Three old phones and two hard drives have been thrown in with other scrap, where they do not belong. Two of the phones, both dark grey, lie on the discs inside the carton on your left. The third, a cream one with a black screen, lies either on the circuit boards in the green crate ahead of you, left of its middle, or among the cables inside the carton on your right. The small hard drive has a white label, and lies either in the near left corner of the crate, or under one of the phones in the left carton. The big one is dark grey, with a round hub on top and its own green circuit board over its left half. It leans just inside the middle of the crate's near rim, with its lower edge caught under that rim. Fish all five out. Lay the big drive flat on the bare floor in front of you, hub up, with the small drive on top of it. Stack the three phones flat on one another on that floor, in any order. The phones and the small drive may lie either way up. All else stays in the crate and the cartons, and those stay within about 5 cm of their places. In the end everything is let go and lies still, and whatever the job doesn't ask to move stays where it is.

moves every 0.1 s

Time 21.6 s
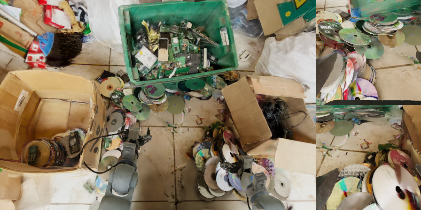C568 R600739296487561578598496519102e631660155 L495734323511557581599501486101e466681175

L504495507
L508490515499500500500
L513483524499500501500
L515479529
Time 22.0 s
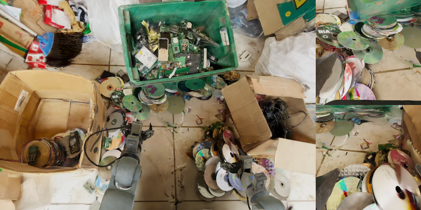C568 R600739296487561578598496519102e631660155 L497732328510559580599501486101e467684180

L512483522e494509526
L510484522500500500500e491507529
L513484525498500501500
L513481526
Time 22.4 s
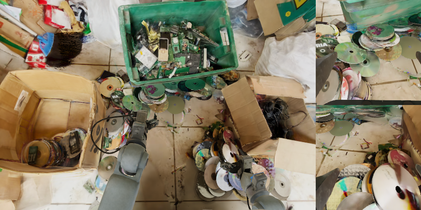C568 R600739296487561578598496519102e631660155 L501726338509561579599502487101e466688192

L514482526499500501500
L512484527498500502500e449485564
L512482526
L513483526499501502500
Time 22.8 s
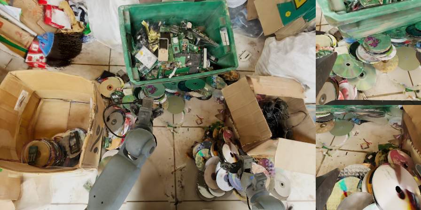C568 R600739296487561578598496519102e631660155 L507718349509563578599501488101e451685215

L512484527497500501500e478483560
L508481528499500502500
L508482528498499502492
L511484529496499501492e494480554
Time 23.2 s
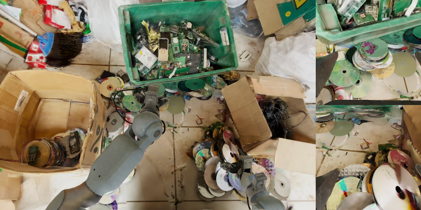C568 R600739296487561578598496519102e631660155 L512713359508567574599501489097e446679235

L507481529499499502494
L505482529498498502490
L510485528495499500491e501475548
L506481530498499501494e501475543
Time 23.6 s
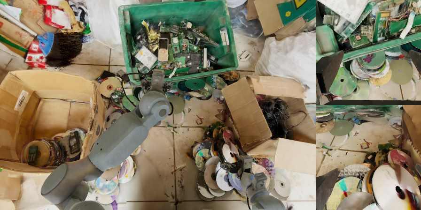C568 R600739296487561578598496519102e631660155 L515706370506570571600501491086e446671254

L503482530498498502491
L506484530495497501492
L506483529496497500494e508473538
L503482530497498501490e507470536
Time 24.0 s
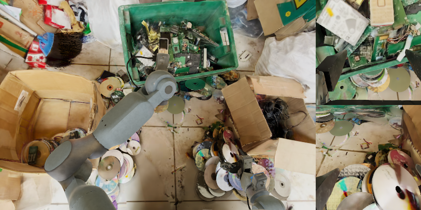C568 R600739296487561578598496519102e631660155 L517700379504574567600501494078e449662267

L503484529496498501491
L504483528497498501494
L501490517
L500494513498498501491e502477516
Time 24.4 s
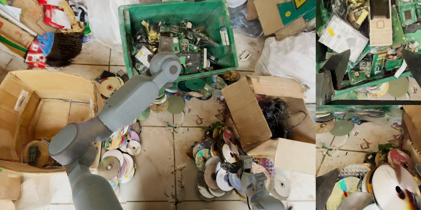C568 R600739296487561578598496519102e631660155 L519695389502578563600501496069e453653278

L503495512497498501491e503475518
L500489515499499502494
L501493512
L501496508498499500500e501481510
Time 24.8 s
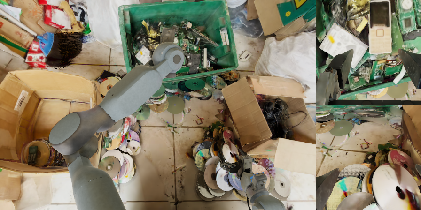C568 R600739296487561578598496519102e631660155 L519693393500579562600502497062e455647283

L503496507e499476511
L500493509
L498496508499499501500
L501497507e502481508
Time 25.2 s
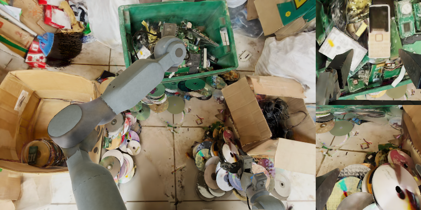C568 R600739296487561578598496519102e631660155 L520691396500580559600502498062e455639287

L502497505e498477508
L498497504
L497500501
hold
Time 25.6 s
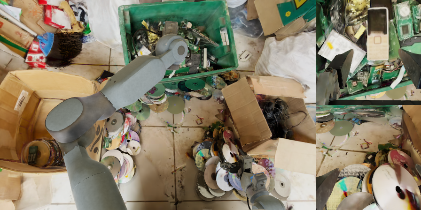C568 R600739296487561578598496519102e631660155 L521691397499580560600502498062e455635289

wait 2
L501506506499500499500
L503513512499501498500
L504521519498501499500
L505527521497501499500e517487512
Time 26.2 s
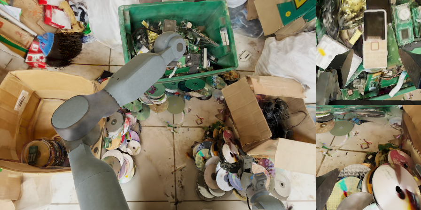C568 R600739296487561578598496519102e631660155 L523697402503581558600499496062e459635291

L503526519e515485511
L495520518
L497516514
L500515510
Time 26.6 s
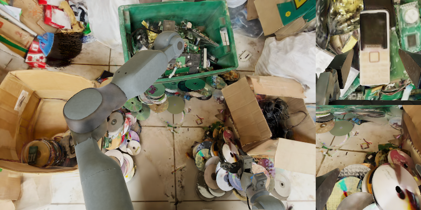C568 R600739296487561578598496519102e631660155 L523704409503582557600499496062e464631294

L499512506e506490505
L499509504e504487505
L498502505
L501501503
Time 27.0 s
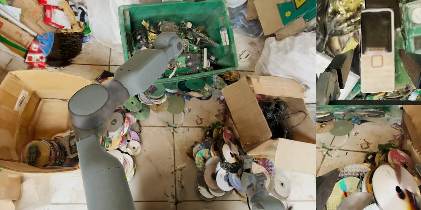C568 R600739296487561578598496519102e631660155 L523707410502582557600499497062e466629296

L502501501500500500460
L501501501500500500460e500494501
L501501500500500500460e500494501
L501500500500501500460
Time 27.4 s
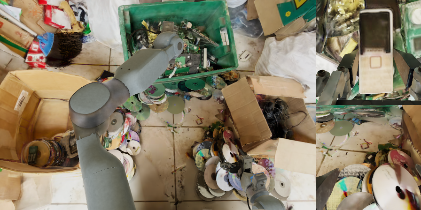C568 R600739296487561578598496519102e631660155 L523707410503582557600499497045e467627296

L501500500500501500460
L501501500500500500460
hold
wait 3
L500496499
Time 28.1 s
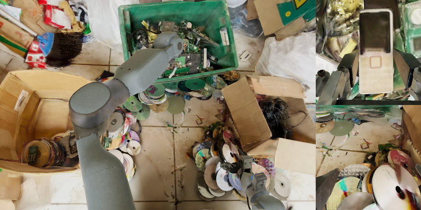C568 R600739296487561578598496519102e631660155 L523707410503582557600499497045e466627296

L500492498
L500483496
L499475495e489481500
L500468490e484476498
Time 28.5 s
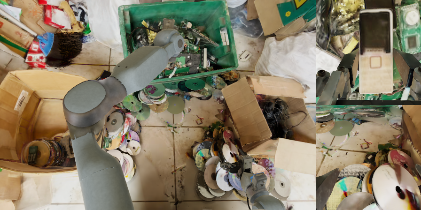C568 R600739296487561578598496519102e631660155 L523701408503583556600499497045e463623296

L499465486
L500464479
L501463474
L503476484
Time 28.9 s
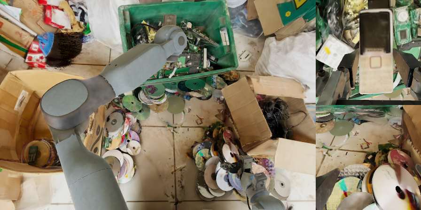C568 R600739296487561578598496519102e631660155 L521690400502583556600499498045e456617293

L504489495e495490498
L502498499e499493500
L500497501
L501498501
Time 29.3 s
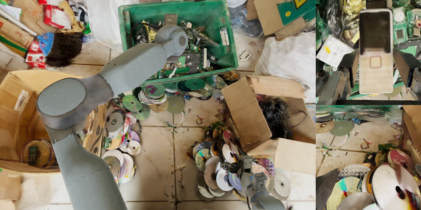C568 R600739296487561578598496519102e631660155 L522688399503582557600499497045e455615293

hold
L501498500
L501498500
L500498501
L500498500
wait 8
L501507491
L502514481
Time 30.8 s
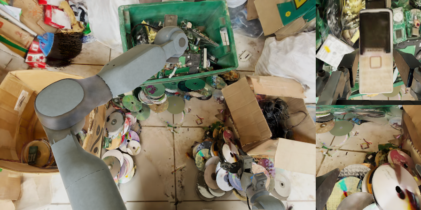C568 R600739296487561578598496519102e631660155 L522688397503582558600499497045e454615292

L503522471498501501490
L504525468498502501490
L504522471
L503523470498501501490e491503494
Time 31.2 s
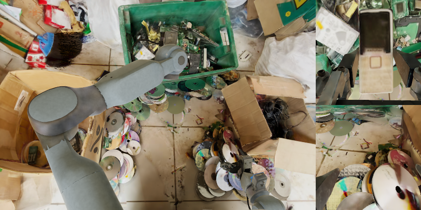C568 R600739296487561578598496519102e631660155 L523696386503583556600499496045e449619289

L503523469e492504495
L503523468498502501490
L502517477
L503517477
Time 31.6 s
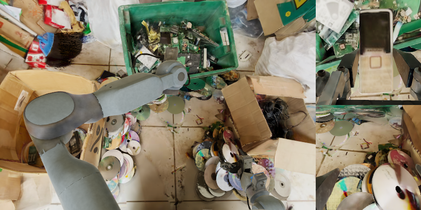C568 R600739296487561578598496519102e631660155 L525704376503584555600500494045e447620287

L502519473499500500490
L503525466497501501490
L502518476
L503516478e495514494
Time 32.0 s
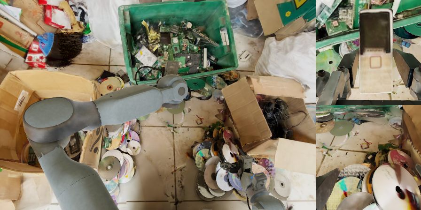C568 R600739296487561578598496519102e631660155 L526711366503585553600500494045e445624285

L501519474499501500490e494517492
L504525466497501500490
L503517477
L503517477
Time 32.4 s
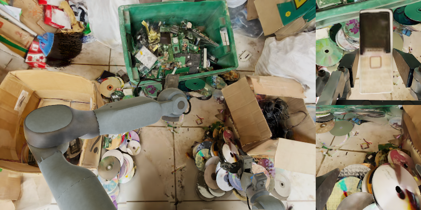C568 R600739296487561578598496519102e631660155 L527718356503586552600500493045e443629283

L502519473499501500490
L503525465497502501490
L502517476
L503516477e498516493
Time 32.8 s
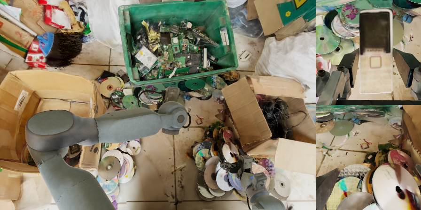C568 R600739296487561578598496519102e631660155 L528725346503586550600501492045e442632281

L503519474499501500490e498519491
L504525465497501500490
L502517476
L503517476498501501490
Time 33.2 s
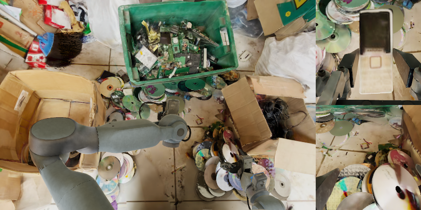C568 R600739296487561578598496519102e631660155 L529732336504587549600501491045e442638278

L503519473
L505523466498501500490
L504517474
L504516476498502500490e501515493
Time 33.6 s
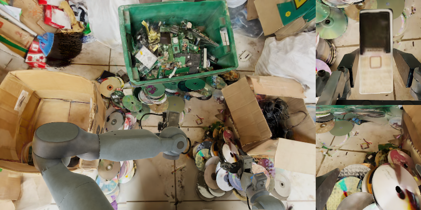C568 R600739296487561578598496519102e631660155 L530738327504588547600501491045e442642277

L504519473498501501490e502518491
L504524466497501501490
L505516476
L504516475
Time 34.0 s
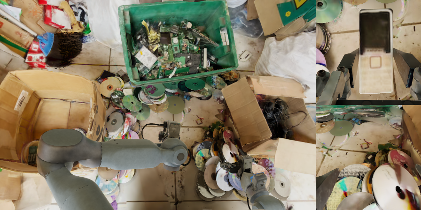C568 R600739296487561578598496519102e631660155 L531746316504589546599501489045e443648274

L504519473498501500490
L505524464496502501490
L504516476
L504517476e503515491
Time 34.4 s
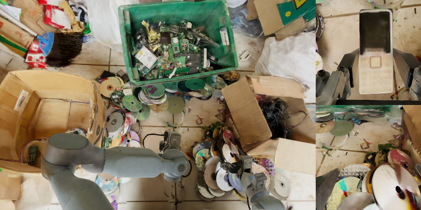C568 R600739296487561578598496519102e631660155 L532752307504590543599502488045e444652272

L503521474
L504527467497501500490
L502519477
L502521482
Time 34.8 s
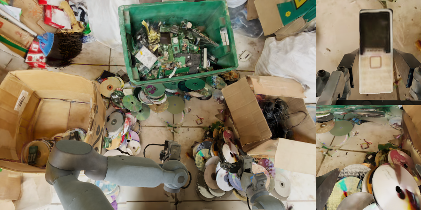C568 R600739296487561578598496519102e631660155 L533760297504591542599502487045e446658269

L503527481
L502533474498501501490
L501523482
L501523488e506515489
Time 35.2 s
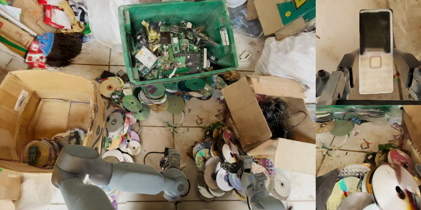C568 R600739296487561578598496519102e631660155 L534771290504591541599502486045e449664266

L502526490e506517487
L501528487
L501522491
L500518493
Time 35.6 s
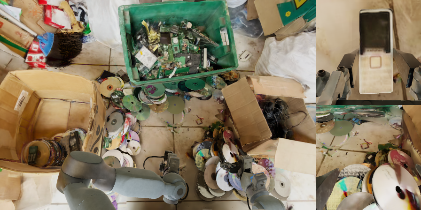C568 R600739296487561578598496519102e631660155 L535780287504591541599502486045e451668263

L500511494
L501509495
L502509497
L501510496
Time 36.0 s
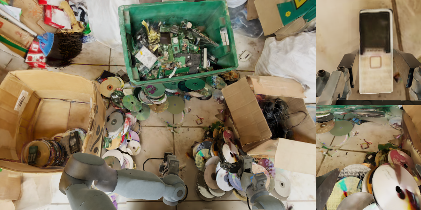C568 R600739296487561578598496519102e631660155 L535783285504591541599502486045e453670262

L500509497
L501509497
L502508497
L502507496
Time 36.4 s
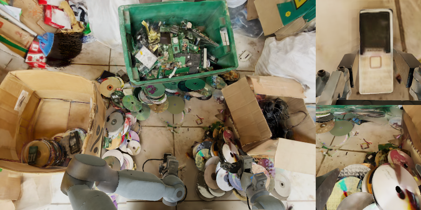C568 R600739296487561578598496519102e631660155 L535786285504591541599502486045e454671261

L501505497
L501502498
L501502498
L501502498
L501502498
L501502498
L501502498
L501501498
L500501498
L500501498499500500517
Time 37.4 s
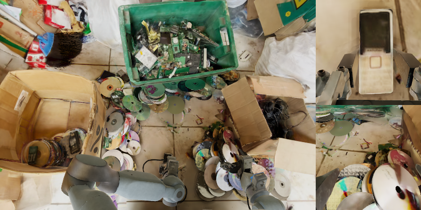C568 R600739296487561578598496519102e631660155 L535787285504591541599502486045e454672261

L501501498499500500517
L500501499499500500515
L500501499500500500505
hold
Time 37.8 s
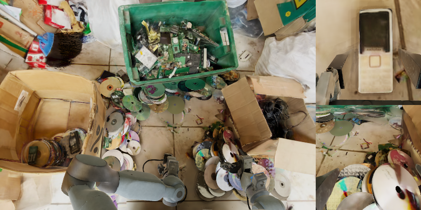C568 R600739296487561578598496519102e631660155 L535787284504591540599501486061e454672261

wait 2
L500498500
L500496500
L500484500
L499474502
L493464511499504501500
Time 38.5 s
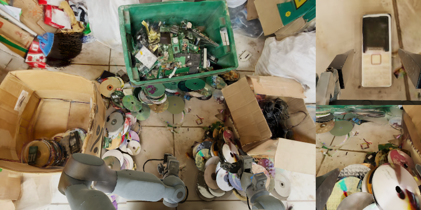C568 R600739296487561578598496519102e631660155 L534780284504592540599502485061e450668262

L487458517499508502500
L476459532500512503500e467463507
L472464536498516504500e465459504
L471471536499513504500
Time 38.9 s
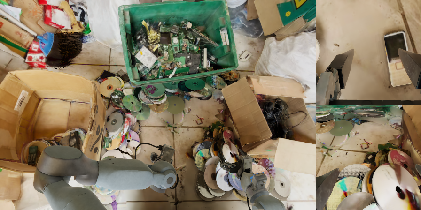C568 R600739296487561578598496519102e631660155 L524767295506593536594507467061e439655264

L478475532500510502500
L480479525499510502500
L485486518500506502500
L485485519500506502500
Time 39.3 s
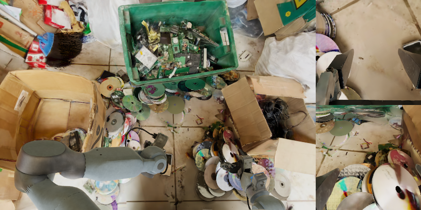C568 R600739296487561578598496519102e631660155 L517760304508594534589509455061e432644265

L483483519498510503500
L477479529500510504500
L484485521501506502500
L477480524500507502500
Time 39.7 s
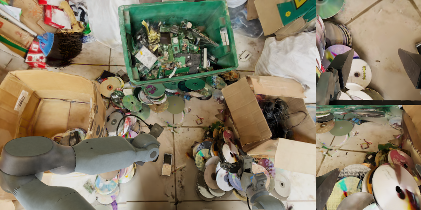C568 R600739296487561578598496519102e631660155 L510753311509595531582511444061e428634265

L469472529499512503500
L462461541501510502500e485453496
L463460537501508501500e486453494
L462457534502505500500
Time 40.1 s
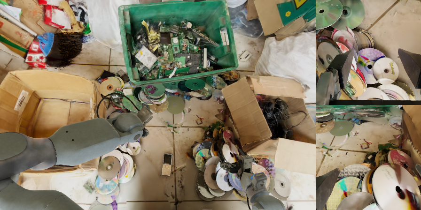C568 R600739296487561578598496519102e631660155 L497739324513595529573511432061e422619261

L463456530502503498500
L465454528503501496500
L466453526503499495500e485472472
L466452524503498494500e488474472
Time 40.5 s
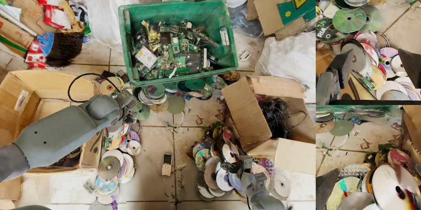C568 R600739296487561578598496519102e631660155 L485723332519593531572508431061e416609252

L466451525503498494500
L465451525503497494500
L465451525503497494500
L460455522502496493500
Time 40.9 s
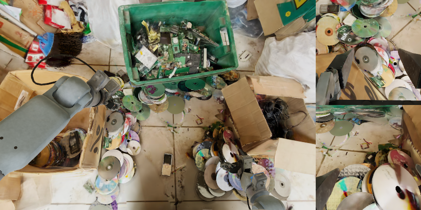C568 R600739296487561578598496519102e631660155 L470702341528590534574502432061e412603240

L454459519501494493500
L454473512500493494500
L459483506499493495500
L462488502498493495500
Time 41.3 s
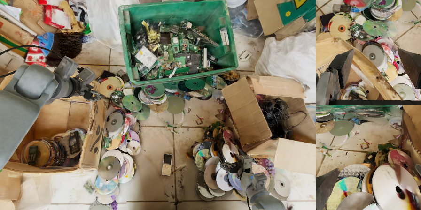C568 R600739296487561578598496519102e631660155 L454692344533588535579495439061e410603233

L473491502499494496500
L473500498497494499500
L471508492494493499500e500495497
L464510491494491499500e500495498
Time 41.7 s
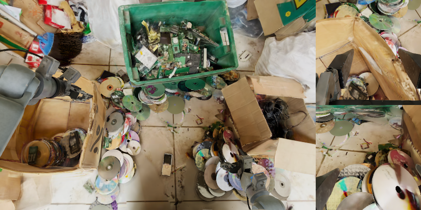C568 R600739296487561578598496519102e631660155 L442694342533589533584489447061e410603230

L475507494496494500500
L481512492495494501500
L481520488493493502500
L477525486492492504500
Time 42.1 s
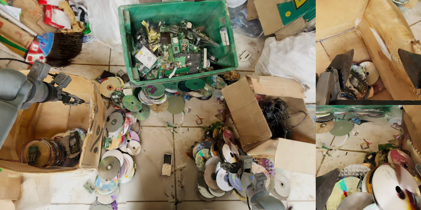C568 R600739296487561578598496519102e631660155 L434700338528592529589486456061e410601231

L483517490494495503500
L486518488496494503500
L487524486496491502500
L488530481495491503500
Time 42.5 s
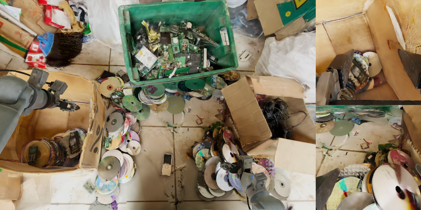C568 R600739296487561578598496519102e631660155 L427709333521594526594488467061e410598233

L491521486496494502500
L495522484497493502500
L493526483498490502500e500499498
L495532477497490502500e500500499
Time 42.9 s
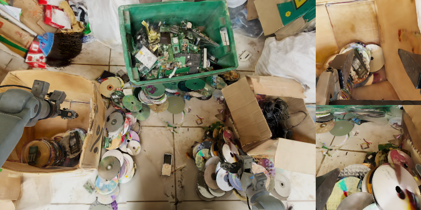C568 R600739296487561578598496519102e631660155 L424719327515596524597490480061e410598232

L495522485498494502500
L498521486498494501500
L495527483498490502500
L495533478497489503500e501501506
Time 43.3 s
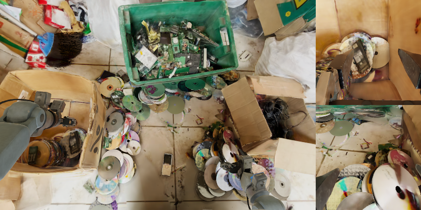C568 R600739296487561578598496519102e631660155 L421729321509597524599493493061e410600232

L498523484498493501500e503495510
L496522484498494502500
L493526484498491503500
L495531479497490502500
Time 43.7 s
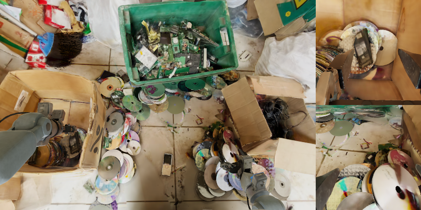C568 R600739296487561578598496519102e631660155 L418740315503597522600496506061e411600236

L498522485498493501500
L498518488498495502505
L498516491499495502505e504501513
L498516490498495501500
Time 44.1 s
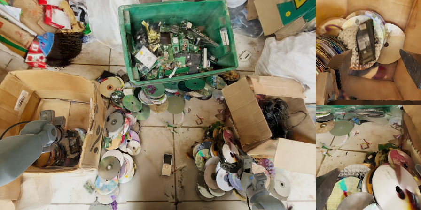C568 R600739296487561578598496519102e631660155 L417746311499598521599498514065e412601239

L497514489498496501500
L496511493499497501500
L498508495499497501500
L498506497
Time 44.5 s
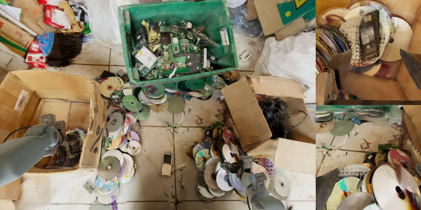C568 R600739296487561578598496519102e631660155 L416751307497598519598500519065e412602242

L499506497500498501500
L499506497500497500500
L500506496499498500500
L499504498
